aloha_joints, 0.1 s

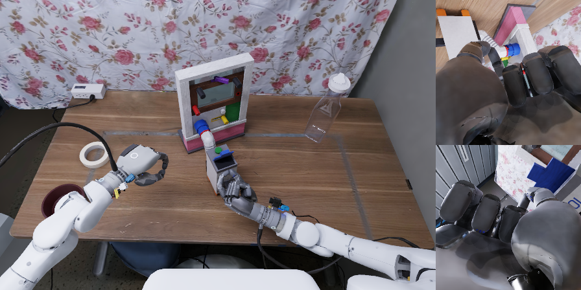R joints -25 -61 -84 -99 -163 -54 9, 441 -24 216, 92 25 30, 34 -88 -33, 0, tips -30 -163 225, -30 -167 226, -13 -144 135, 8 -147 132, 29 -154 129. L joints 91 55 -17 -135 36 -2 -10, 442 171 217, 33 -25 -91, 92 -13 37, 0, tips -51 161 219, -53 166 219, -25 147 126, -5 153 128, 13 161 121. Camera -9 17 968, 59 -1 -81, 1 -100 2
[1.586, 0.965, -0.289, -2.355, 0.620, -0.039, -0.178, 0.00, -0.051, 0.161, 0.219, -0.053, 0.166, 0.219, -0.025, 0.147, 0.126, -0.005, 0.153, 0.128, 0.013, 0.161, 0.121, -0.438, -1.059, -1.463, -1.736, -2.849, -0.951, 0.161, 0.00, -0.030, -0.163, 0.225, -0.030, -0.167, 0.226, -0.013, -0.144, 0.135, 0.008, -0.147, 0.132, 0.029, -0.154, 0.129]

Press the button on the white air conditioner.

[1.346, 1.080, -0.122, -2.349, 0.557, 0.006, -0.286, 0.00, -0.051, 0.161, 0.219, -0.053, 0.166, 0.219, -0.025, 0.147, 0.126, -0.005, 0.153, 0.128, 0.013, 0.161, 0.121, -0.459, -1.058, -1.438, -1.740, -2.851, -0.948, 0.154, 0.00, -0.031, -0.162, 0.226, -0.030, -0.167, 0.226, -0.013, -0.144, 0.134, 0.008, -0.147, 0.132, 0.029, -0.154, 0.129]
